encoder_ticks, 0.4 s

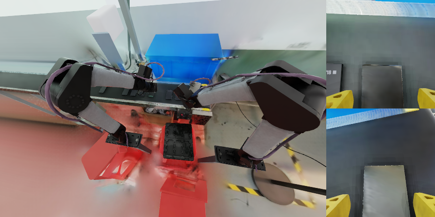R joints 52 109 56 -9 46 54, 333 -73 39, 77 -18 -61, -23 -97 -1, 55. L joints -19 91 44 -7 -12 -18, 367 222 50, 61 2 -79, 6 -100 2, 56. Camera -81 11 546, 49 16 -86, 17 -98 -8
2642,3284,2686,1945,2569,2663,55,1833,3084,2552,1969,1909,1838,56

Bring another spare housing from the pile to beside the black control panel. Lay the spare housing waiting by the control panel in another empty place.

2506,3146,2607,2036,2447,2445,73,1734,3050,2624,1821,1861,1763,72
